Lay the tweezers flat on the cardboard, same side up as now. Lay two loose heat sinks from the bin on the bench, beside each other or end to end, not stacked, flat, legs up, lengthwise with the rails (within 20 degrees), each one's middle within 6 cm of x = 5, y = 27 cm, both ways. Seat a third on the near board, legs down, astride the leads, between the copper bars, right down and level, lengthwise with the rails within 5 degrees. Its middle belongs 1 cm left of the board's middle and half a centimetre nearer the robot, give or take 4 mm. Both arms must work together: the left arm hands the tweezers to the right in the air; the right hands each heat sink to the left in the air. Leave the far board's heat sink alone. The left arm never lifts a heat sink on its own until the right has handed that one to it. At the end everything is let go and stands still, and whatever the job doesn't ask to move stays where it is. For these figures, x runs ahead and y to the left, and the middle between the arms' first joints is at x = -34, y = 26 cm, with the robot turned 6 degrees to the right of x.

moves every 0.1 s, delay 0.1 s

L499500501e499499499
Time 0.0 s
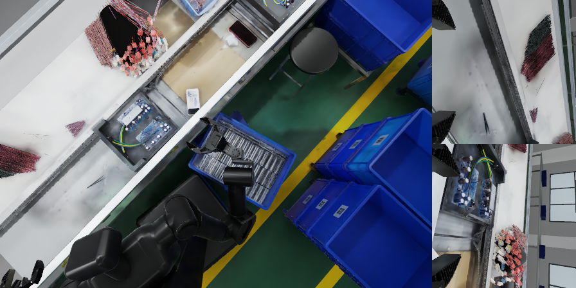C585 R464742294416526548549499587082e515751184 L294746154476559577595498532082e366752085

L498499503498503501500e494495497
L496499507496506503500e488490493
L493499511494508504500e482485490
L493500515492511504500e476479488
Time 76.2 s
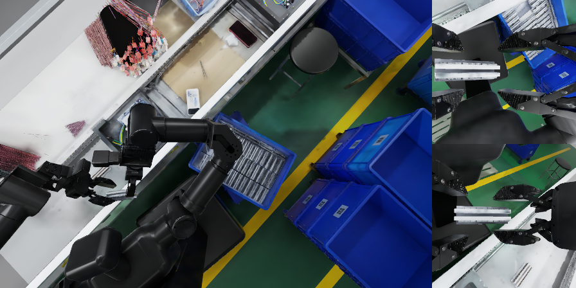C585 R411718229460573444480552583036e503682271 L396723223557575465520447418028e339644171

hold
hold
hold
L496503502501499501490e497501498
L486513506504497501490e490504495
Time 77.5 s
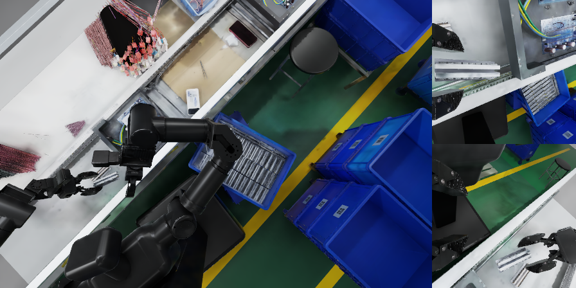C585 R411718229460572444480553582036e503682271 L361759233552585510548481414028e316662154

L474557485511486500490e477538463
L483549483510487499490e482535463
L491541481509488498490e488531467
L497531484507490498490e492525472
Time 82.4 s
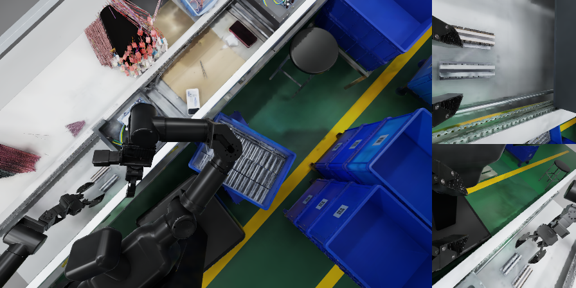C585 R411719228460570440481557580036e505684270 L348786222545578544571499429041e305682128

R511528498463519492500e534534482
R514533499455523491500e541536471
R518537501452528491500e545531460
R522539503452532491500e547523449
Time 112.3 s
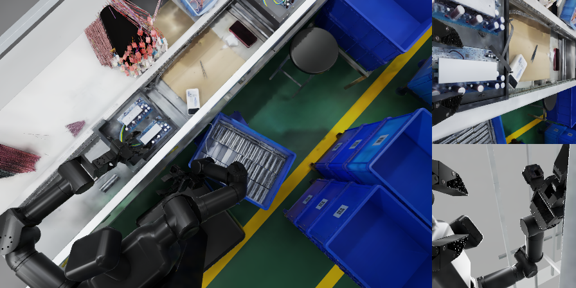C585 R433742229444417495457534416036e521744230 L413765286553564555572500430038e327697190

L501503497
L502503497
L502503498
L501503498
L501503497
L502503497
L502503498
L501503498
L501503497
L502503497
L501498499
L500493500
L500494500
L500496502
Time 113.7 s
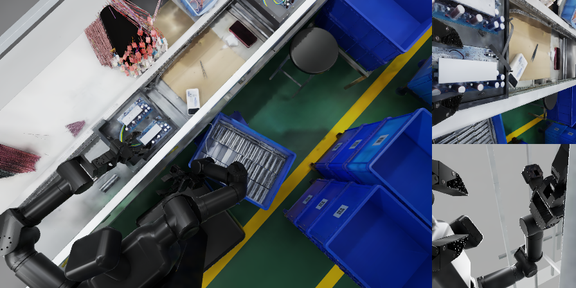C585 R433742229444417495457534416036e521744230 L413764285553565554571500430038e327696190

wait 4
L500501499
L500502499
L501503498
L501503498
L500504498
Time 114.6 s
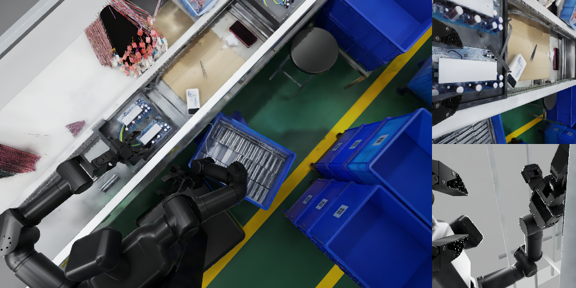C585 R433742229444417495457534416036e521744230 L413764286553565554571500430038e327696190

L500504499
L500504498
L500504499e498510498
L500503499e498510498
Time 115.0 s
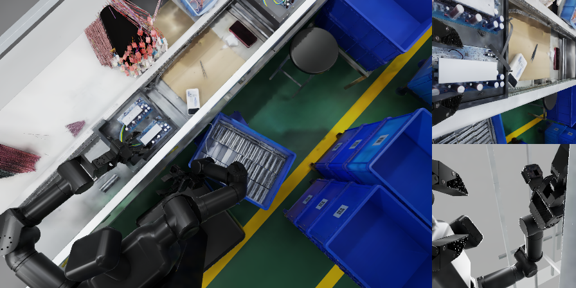C585 R433742229444417495457534416036e521744230 L413765285553565554571500430038e327696190

L500503499
L500503499
L501504499
L501504499
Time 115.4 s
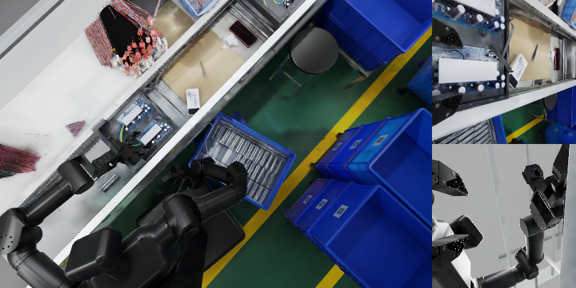C585 R433742229444417495457534416036e521744230 L413765285553565555572500430038e327699189

L501504498
L501503498
L501503498
L501503498
L501503498
L501503498
L501503498
L501503498
L501503498
L501502498
L501502498
L501502498
L501502498
L500500497
L500497496
L500497497
L500498499
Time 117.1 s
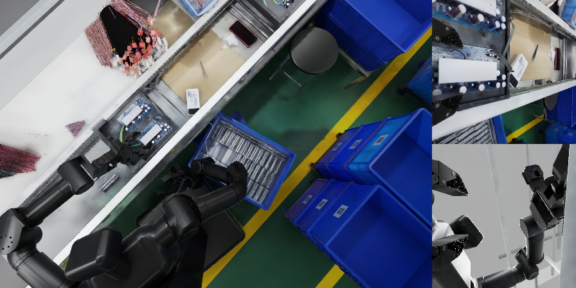C585 R433742229444417495457534416036e521744230 L412765285553565554572500430038e326699189

L500499501
L500499501
hold
L500500501
Le499508499
L500500501e499508499
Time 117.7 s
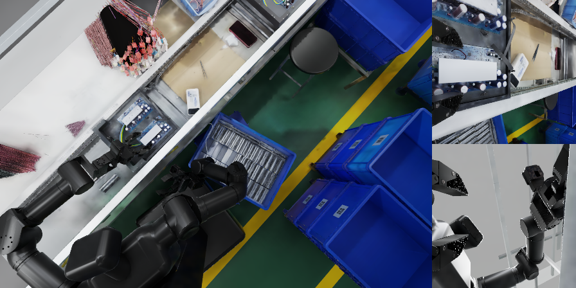C585 R433742229444417495457534416036e521744230 L412766285553565554571500430038e326699189

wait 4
L501500500
L501500501
L501500501500499500514
L501500500500500500511
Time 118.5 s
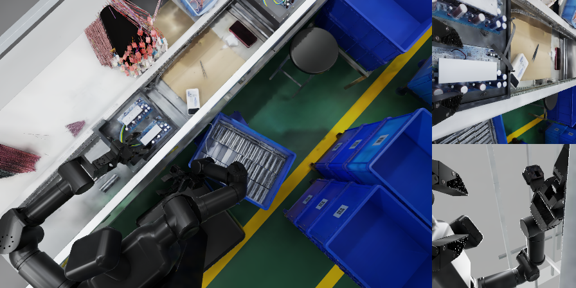C585 R433742229444417495457534416036e521744230 L412766285553565554571500430038e326701189

L501500500500500500509
hold
L500498502
L500498501
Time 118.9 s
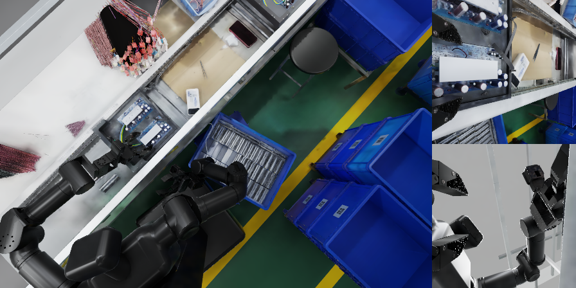C585 R433742229444417495457534416036e521744230 L413766284553565554572500430047e326701189

L500498501
L499492500
L497486500
L496487502
L495487502
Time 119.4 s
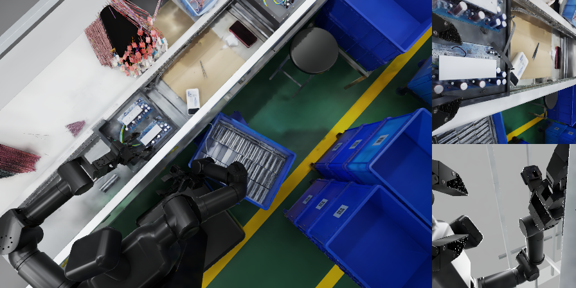C585 R433742229444417495457534416036e521744230 L413764284553565554571499430048e326700189

L495486500
L494482500
L494482500
L493482500
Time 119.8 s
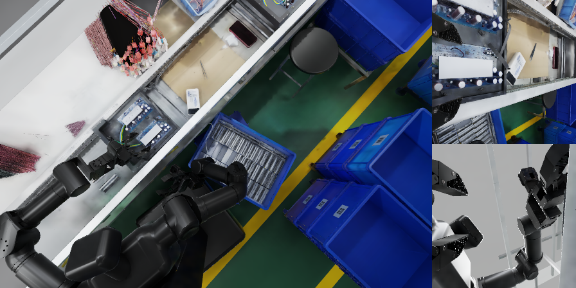C585 R433742229444417495457534416036e521744230 L412760283554565554571499430048e325697188

L494482500
L494484501
L496490502
L497495502
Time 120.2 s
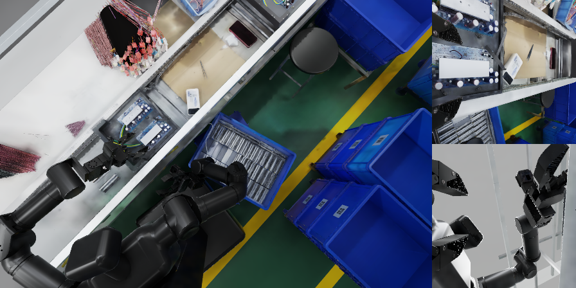C585 R433742229444417495457534416036e521744230 L411754282553565554571499430048e324694186

L497498501
L497497502
L497497503
L497498503
L497497502
L497497502
L497497503
L497497503
L497497503
L497497503
L497497503
L497498502
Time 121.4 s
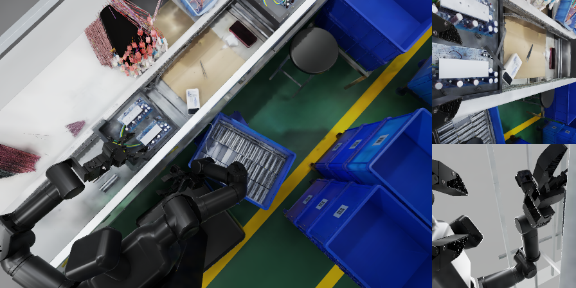C585 R433742229444417495457534416036e521744230 L411754282553565554571499430048e324694186

L498499501
hold
hold
hold
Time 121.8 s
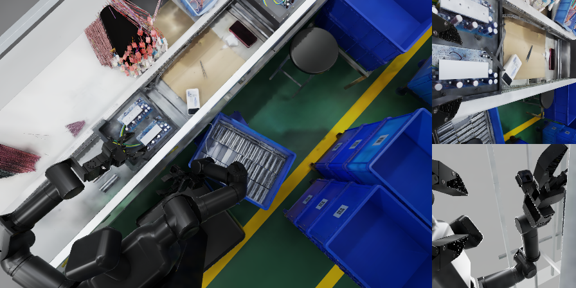C585 R433742229444417495457534416036e521744230 L411754282553565554572500430048e324694186

hold
hold
hold
hold
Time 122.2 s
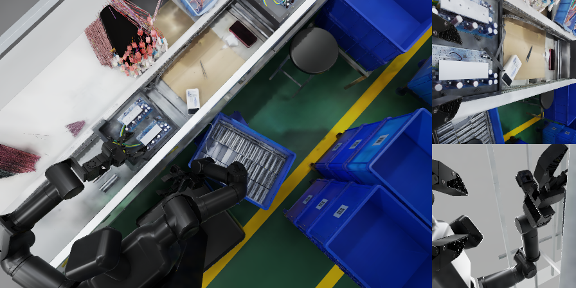C585 R433742229444417495457534416036e521744230 L410754282553565555572500430048e323694186

hold
hold
hold
hold
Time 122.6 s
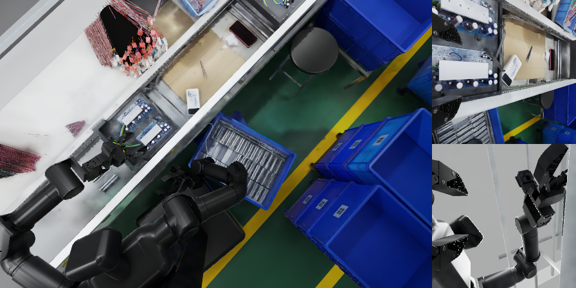C585 R433742229444417495457534416036e521744230 L410753282553565555572500430048e323694186

hold
hold
hold
hold
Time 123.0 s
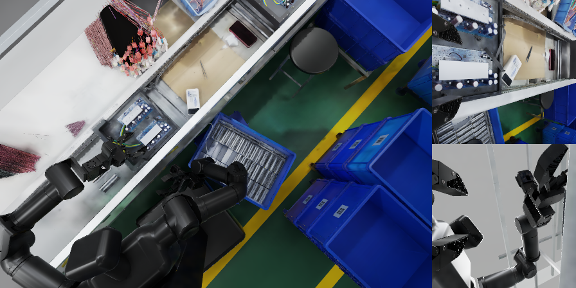C585 R433742229444417495457534416036e521744230 L410753282553565555572500430048e323694186

done
